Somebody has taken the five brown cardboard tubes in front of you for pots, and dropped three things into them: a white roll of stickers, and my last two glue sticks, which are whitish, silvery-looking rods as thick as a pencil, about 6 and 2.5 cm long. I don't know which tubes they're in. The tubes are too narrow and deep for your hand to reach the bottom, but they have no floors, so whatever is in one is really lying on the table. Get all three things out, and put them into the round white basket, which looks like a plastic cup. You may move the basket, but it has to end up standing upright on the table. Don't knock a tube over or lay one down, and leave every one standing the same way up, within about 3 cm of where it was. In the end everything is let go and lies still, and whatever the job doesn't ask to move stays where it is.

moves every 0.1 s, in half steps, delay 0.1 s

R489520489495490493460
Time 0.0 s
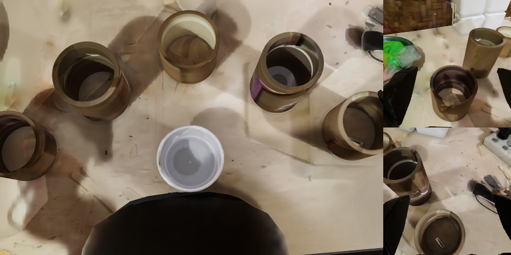C581 R569629289461559571589504546082e580624225 L438632262526525593596498474082e456640200

R479540475487478488460
R470552468484470482471
R466554468484466480490
R466554468484466480500e510480469
R466554466484466480500e511476473
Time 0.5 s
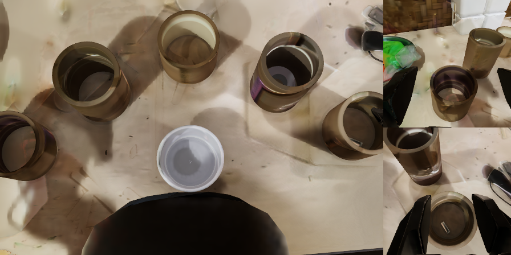C581 R565640282458572555580501560039e581623220 L438632262526525593596498474082e456640200

R460554465484466484500
R461554469484466484500
R476534481489478489500
R487536488495486491500
R493538493499492494500
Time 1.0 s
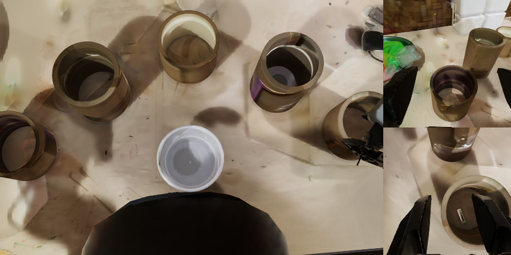C581 R559650276455581538566501575039e582621217 L438632262526525593596498474082e456640200

R495542493499492494500
R498526496
R500522498
R502522500
R502522502
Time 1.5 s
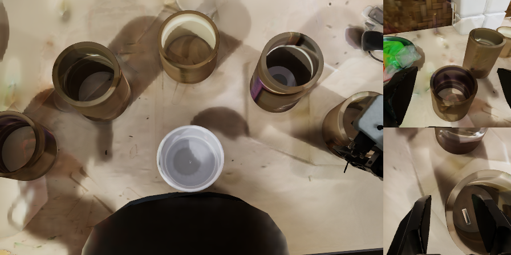C581 R558657275456582536564501577039e581622215 L438632262526525593596498474082e456640200

R502518502
R500516500
R500516500
R500516500
R502514500
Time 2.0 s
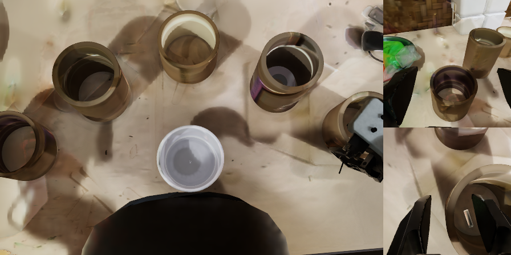C581 R558661275456582536564500577039e580623214 L438632262526525593596498474082e456640200

R502508500
hold
hold
hold
R500500500500500500461
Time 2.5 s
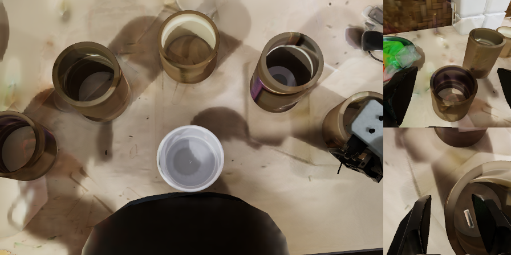C581 R558662275456582536564500577039e580623214 L438633262526525593596498474082e456640200

R500500500500500500461
R500500500500500500476
R498500500500500502490
R498500500500500502490
R498500500500500500490
R493492487494496503490
R485484472489492507490
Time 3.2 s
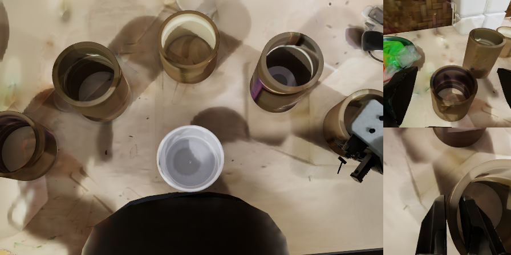C581 R558662275456582536564500577011e580623213 L438633262526525593596498474082e456640200

R481486455491484507490
R478494451498476504490
R476498451502474502490
R472498450504474502490
R472498448502474502490
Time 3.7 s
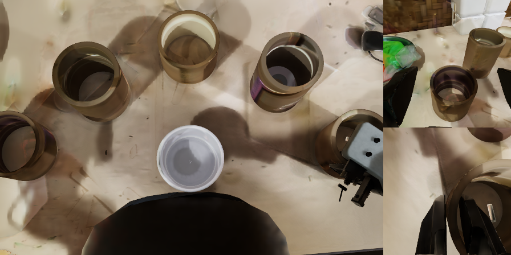C581 R554661264450582526552505585011e579620207 L438633262526525593596498474082e456640200

R472496446502474502490
R472498446502476502490
R472498446502476502490
R472498446502474502490e494468465
R472498444502474502490e494466467
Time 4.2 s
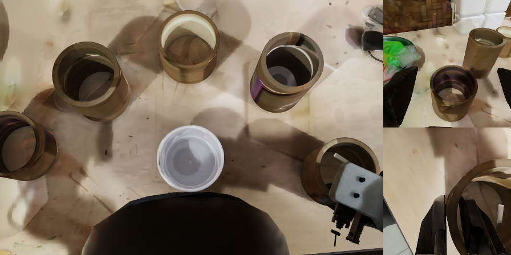C581 R550661252446582518537505593011e577616199 L438633262526525593596498474082e456640200

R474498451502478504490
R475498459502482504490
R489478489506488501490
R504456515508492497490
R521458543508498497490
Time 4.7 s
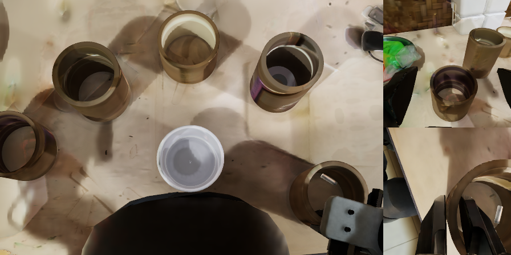C581 R547658246444582513525502597009e577611196 L438633262526525593596498474082e456640200

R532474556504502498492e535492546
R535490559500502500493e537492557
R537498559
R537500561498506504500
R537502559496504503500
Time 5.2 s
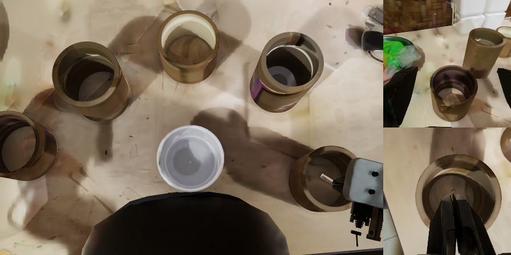C581 R555655261446583516525497597000e583610205 L438633262526525593596498474082e456640200

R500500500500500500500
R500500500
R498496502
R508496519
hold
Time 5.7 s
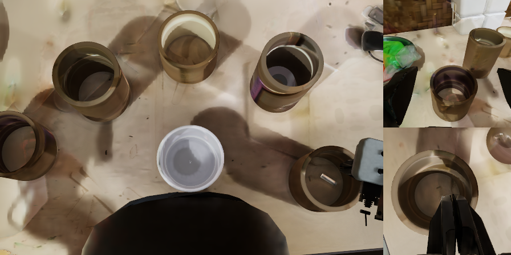C581 R556655263446583516525498597000e585610210 L438633262526525593596498474082e456640200

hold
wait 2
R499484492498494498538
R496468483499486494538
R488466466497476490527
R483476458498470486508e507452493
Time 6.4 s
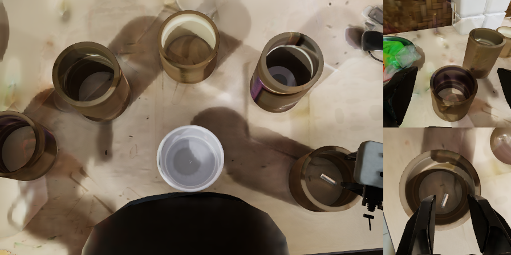C581 R556651260448585511517498598037e585607209 L438633262526525593596498474082e456640200

R482488451498464484500e507448495
R479492453498462486500
R482514468501472490500
R490532481501482492500
R496540485499488494500e505488511
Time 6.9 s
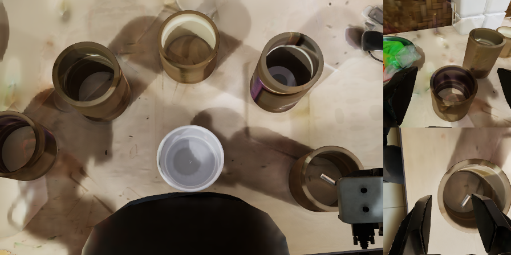C581 R553652251457590498495499600038e586600209 L438633262526525593596498474082e456640200

R497538490498494498500e505490513
R499532494
R500526496
R500520498
R500518498
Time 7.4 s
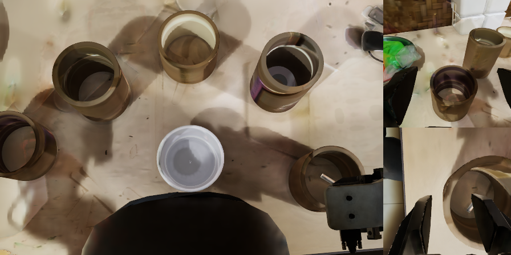C581 R553659250458591496492500600038e587600210 L438633262526525593596498474082e456640200

R500518498
R500518498
R500516498
R500512498
R500506498
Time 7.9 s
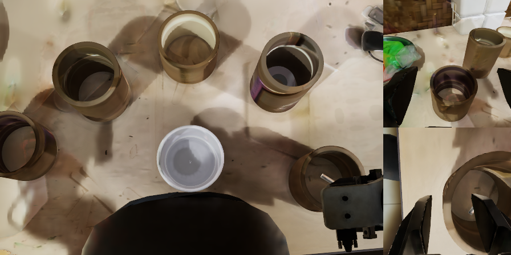C581 R553662250458591496492500600038e587601211 L438633262526525593596498474082e456640200

hold
hold
hold
R495504495500500500462
R491508491500500500462
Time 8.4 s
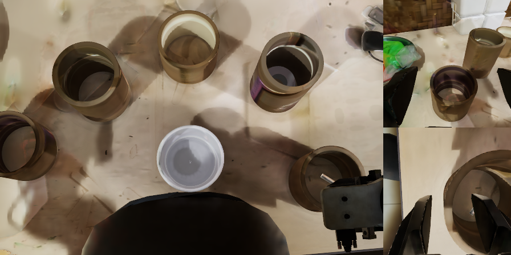C581 R553662250458591496492500600023e587601211 L438633262526525593596498474082e456640200

R491506491500500500477
R497504494500500500491
R497504494498502500491
R497504494498502502491
R500480500498504502491
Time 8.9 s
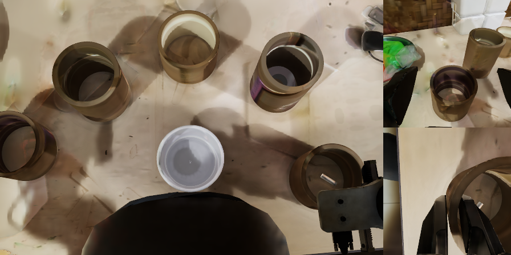C581 R552663250459591497491499600010e587601211 L438633262526525593596498474082e456640200

R502456504498508502491
R512458534500520502491
R517474560502532502491
R527492574500540500491
R530498570498542500491
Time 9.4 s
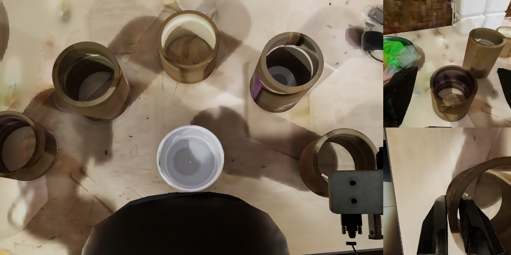C581 R555657258459591504506498600010e587600213 L438633262526525593596498474082e456640200

R521502541496530502491
R520502535496526502491
R518502536498524502491
R519500545500526500491
R515502528498520502491
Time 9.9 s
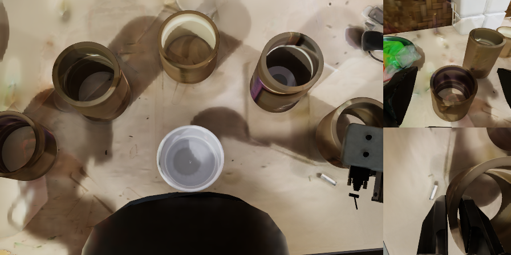C581 R559657268460591511525499597010e588602219 L438633262526525593596498474082e456640200

R510510517498512500491
R505516511500508500491
R503518510
R505516509
R505514509500504500491
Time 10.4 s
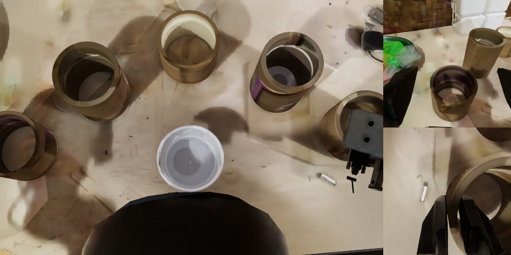C581 R560660270460591512531501595010e588603222 L438633262526525593596498474082e456640200

R505512511
R503512510
R503512510502504500491
R503508508
R504506502
